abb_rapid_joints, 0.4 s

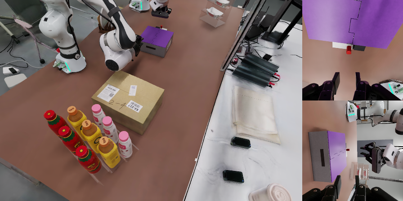R joints 21 9 -28 -140 77 91 121, 422 -313 231, -9 97 -20, -1 20 98, 30. L joints -51 41 -7 -68 16 75 18, 390 90 217, -15 55 -82, -97 -26 1, 30. Camera 846 -1122 841, -22 55 -80, 90 44 6
T_ROB_R: MoveAbsJ [20.8,8.9,-28.3,-140.5,76.7,90.9,121.0], vmax, fine, tool0;
T_ROB_R: g_MoveTo 29.9;
T_ROB_L: MoveAbsJ [-50.7,40.6,-7.3,-68.2,15.7,74.5,18.0], vmax, fine, tool0;
T_ROB_L: g_MoveTo 29.6;

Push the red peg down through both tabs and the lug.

Stop;
